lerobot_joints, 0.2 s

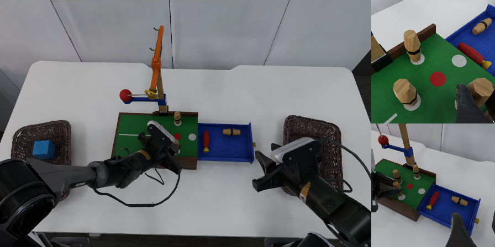R joints 39 35 -32 -26 37 28, 212 -212 318, 77 35 -53, 41 -91 -1, 37. L joints -43 103 -38 1 -26 -1, 310 13 143, 59 -56 -59, -69 -73 0, 21. Camera -20 -15 884, 48 -1 -88, -1 -100 1
{"right_j1.pos": 39.0, "right_j2.pos": 34.5, "right_j3.pos": -32.5, "right_j4.pos": -26.1, "right_j5.pos": 36.6, "right_j6.pos": 27.5, "right_grip.pos": 37, "left_j1.pos": -43.1, "left_j2.pos": 103.5, "left_j3.pos": -37.8, "left_j4.pos": 1.4, "left_j5.pos": -25.7, "left_j6.pos": -0.6, "left_grip.pos": 21}

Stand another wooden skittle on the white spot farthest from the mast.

{"right_j1.pos": 39.0, "right_j2.pos": 34.5, "right_j3.pos": -32.5, "right_j4.pos": -26.1, "right_j5.pos": 36.6, "right_j6.pos": 27.5, "right_grip.pos": 38, "left_j1.pos": -43.4, "left_j2.pos": 105.3, "left_j3.pos": -38.3, "left_j4.pos": 1.0, "left_j5.pos": -26.4, "left_j6.pos": 0.1, "left_grip.pos": 0}
